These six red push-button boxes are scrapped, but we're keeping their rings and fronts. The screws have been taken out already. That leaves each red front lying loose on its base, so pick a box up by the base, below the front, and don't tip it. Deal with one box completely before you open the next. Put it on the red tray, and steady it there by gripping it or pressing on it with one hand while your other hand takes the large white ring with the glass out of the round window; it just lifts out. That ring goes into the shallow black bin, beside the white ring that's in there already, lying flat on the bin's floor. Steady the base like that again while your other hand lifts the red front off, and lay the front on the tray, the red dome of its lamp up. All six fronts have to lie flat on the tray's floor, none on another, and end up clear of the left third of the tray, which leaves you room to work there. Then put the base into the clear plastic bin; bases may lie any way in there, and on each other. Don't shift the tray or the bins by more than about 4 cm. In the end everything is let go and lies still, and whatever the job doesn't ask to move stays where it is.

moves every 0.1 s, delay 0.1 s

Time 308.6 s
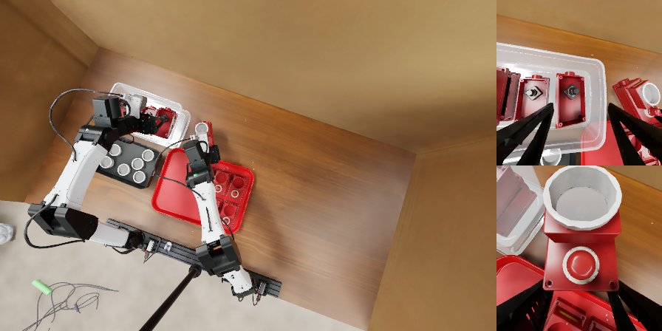C584 R453715292493582557599499514067 L410695317536580547593475471078

R479467474507506503490 L512469479499495501500
R480467474507506503490 L511471479499494502500
R479464474508506504490 L511471478499494502500
R478462475508506504490 L510471478499493502500
R479463476508507504490 L509472479499493502500
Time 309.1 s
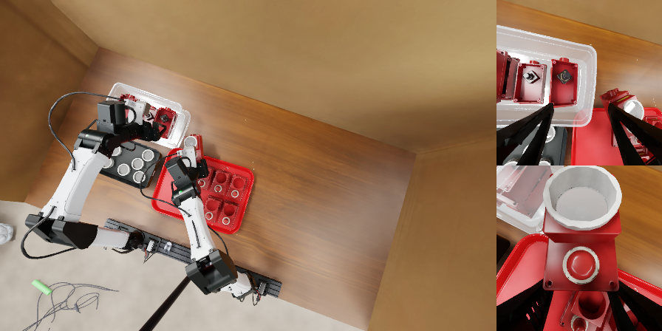C584 R443715278495583556599499512067 L413692308529586542595479477078

R479465475508507504490 L510473479499493502500
R480468472507507504490 L509474479499493502500
R481470472506507503490 L509474479499493502500
R481471472506507503490 L509473479500493501500
R481473473507508504490 L509474479500493501500
